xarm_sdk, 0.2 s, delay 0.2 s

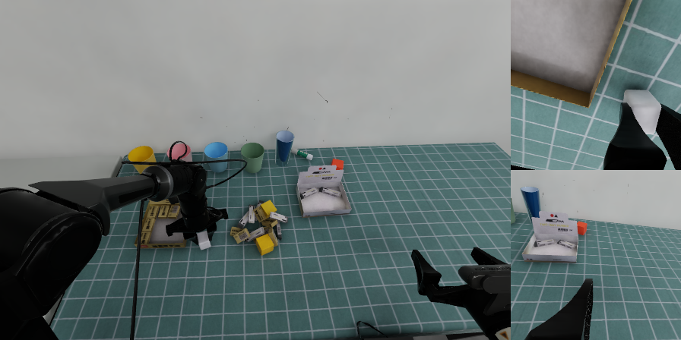R 177 -318 177, 93 -10 -35, -5 -99 15, 100. L 298 174 35, -9 -2 -100, 31 -95 -1, 27. Camera 25 49 603, 66 -3 -75, -3 -100 1
right.set_servo_cartesian([177.0, -318.3, 177.3, 157.1, -67.7, 18.5])
right.set_gripper_position(850)
left.set_servo_cartesian([297.5, 174.4, 35.0, -179.4, 5.3, 17.9])
left.set_gripper_position(229)

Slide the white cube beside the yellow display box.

right.set_servo_cartesian([177.0, -318.4, 177.5, 157.0, -67.7, 18.6])
left.set_servo_cartesian([297.5, 174.4, 32.6, -179.4, 5.3, 17.9])
left.set_gripper_position(155)
